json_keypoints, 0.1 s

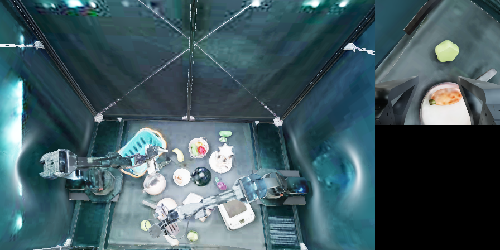R -201 134 113, -20 55 -81, 81 56 17, 55. L 121 107 175, 30 -88 -36, 95 32 -2, 55. Camera -231 14 1256, 45 -1 -89, 2 -100 2
{"right": {"points": [-176.5, 67.7, 210.5, -231.0, 112.9, 106.7, -170.5, 154.4, 119.7]}, "left": {"points": [84.9, 213.6, 218.4, 156.1, 119.7, 174.7, 85.0, 95.3, 176.0]}}

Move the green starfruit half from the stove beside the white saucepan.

{"right": {"points": [-177.1, 65.7, 218.7, -232.6, 113.6, 116.5, -171.1, 154.7, 130.0]}, "left": {"points": [84.9, 213.7, 218.2, 156.2, 119.6, 174.8, 85.0, 95.2, 176.1]}}
